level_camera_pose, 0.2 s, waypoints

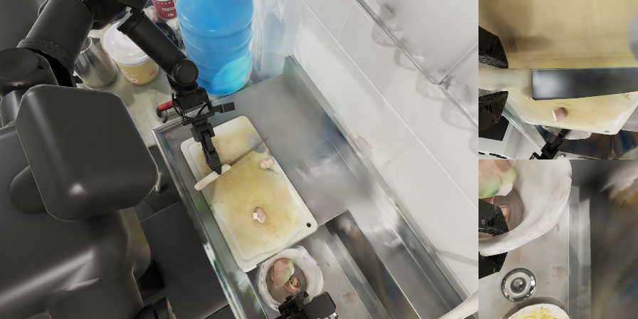R 215 1019 -57, 44 87 23, 46 0 -89, 9. L -74 910 328, 31 57 -76, 34 -82 -47, 32. Camera 1080, 0 93 38, 100 0 0
R554755236544587523546500411009 L482728332531557424534418453032

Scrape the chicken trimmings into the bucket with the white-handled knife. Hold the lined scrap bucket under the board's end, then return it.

R554755236544587523546499411000 L481728332531557424534418453000
